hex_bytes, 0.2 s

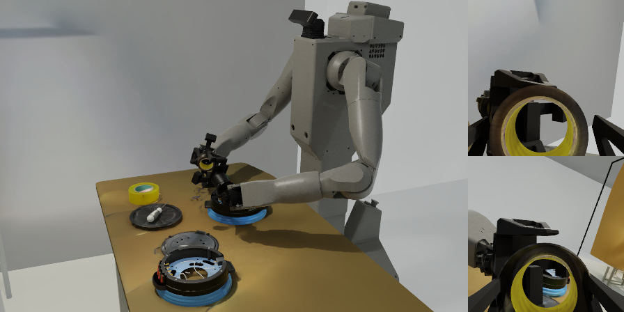R -105 647 1723, 17 -27 -95, -95 -31 -8, 66. L -105 651 1709, -48 -34 81, 32 -93 -20, 89. Camera 882, 0 34 94, 100 0 0

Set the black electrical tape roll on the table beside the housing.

86B7CC75181B7BF80CB6F85280C77B80880D822000
